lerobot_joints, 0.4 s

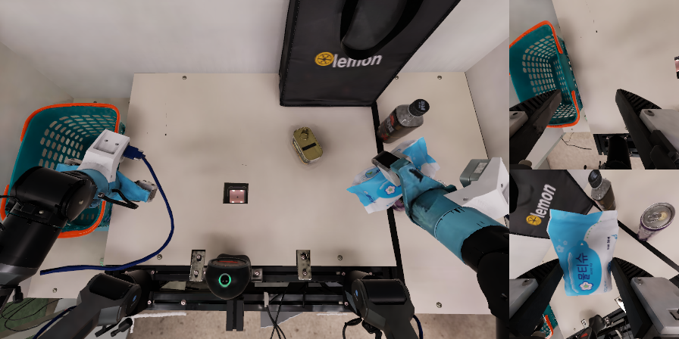R joints -1 47 -59 2 69 51, 219 -274 396, 60 3 -80, -60 -64 -48, 76. L joints -17 66 -54 16 68 -2, 244 280 298, 32 17 -93, -28 -93 -26, 91. Camera 111 -25 834, 28 1 -96, 0 -100 -1
{"right_j1.pos": -0.5, "right_j2.pos": 47.3, "right_j3.pos": -59.3, "right_j4.pos": 1.9, "right_j5.pos": 69.5, "right_j6.pos": 50.7, "right_grip.pos": 82, "left_j1.pos": -17.0, "left_j2.pos": 66.5, "left_j3.pos": -54.0, "left_j4.pos": 15.9, "left_j5.pos": 67.6, "left_j6.pos": -1.6, "left_grip.pos": 99}

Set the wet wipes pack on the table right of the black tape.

{"right_j1.pos": -21.8, "right_j2.pos": 46.3, "right_j3.pos": -61.2, "right_j4.pos": 5.3, "right_j5.pos": 69.0, "right_j6.pos": 27.4, "right_grip.pos": 38, "left_j1.pos": -17.0, "left_j2.pos": 66.5, "left_j3.pos": -54.0, "left_j4.pos": 15.9, "left_j5.pos": 67.6, "left_j6.pos": -1.6, "left_grip.pos": 100}
